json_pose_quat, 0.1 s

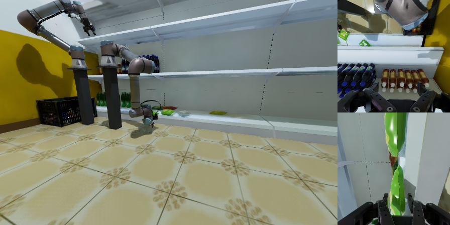R 258 -522 -957, 94 34 0, 0 0 -100, 46. L 262 271 -36, 47 1 -88, 0 100 1, 88. Camera -991 -1208 -608, 91 35 -23, 36 -93 0
{"right": {"position": [0.258, -0.522, -0.957], "rotation": [0.579, -0.579, 0.405, -0.406], "gripper": 0.046}, "left": {"position": [0.262, 0.271, -0.036], "rotation": [0.240, 0.000, 0.971, 0.007], "gripper": 0.088}}

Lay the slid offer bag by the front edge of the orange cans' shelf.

{"right": {"position": [0.263, -0.518, -0.958], "rotation": [0.581, -0.577, 0.405, -0.407]}}
